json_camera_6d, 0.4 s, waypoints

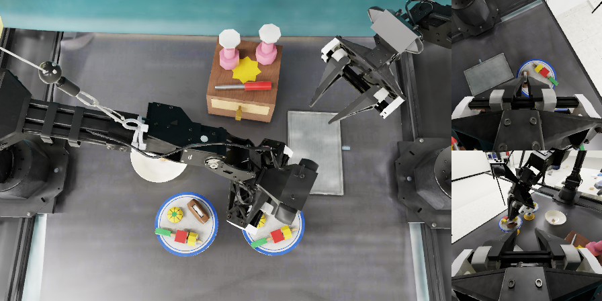R 167 -69 587, -72 68 16, -64 -73 24, 38. L 103 97 633, 55 47 69, -45 86 -22, 5. Camera 787, -1 -29 -96
{"right": {"position": [0.167, -0.069, 0.587], "rotation": [-0.279, -0.077, -0.957, -0.636, -0.732, 0.244], "gripper": 0.038}, "left": {"position": [0.103, 0.097, 0.633], "rotation": [0.704, 0.190, -0.684, -0.451, 0.864, -0.224], "gripper": 0.005}}

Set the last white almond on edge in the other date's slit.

{"right": {"position": [0.167, -0.069, 0.587], "rotation": [-0.279, -0.079, -0.957, -0.634, -0.733, 0.246], "gripper": 0.038}, "left": {"position": [0.100, 0.099, 0.645], "rotation": [0.703, 0.194, -0.684, -0.457, 0.861, -0.225], "gripper": 0.000}}
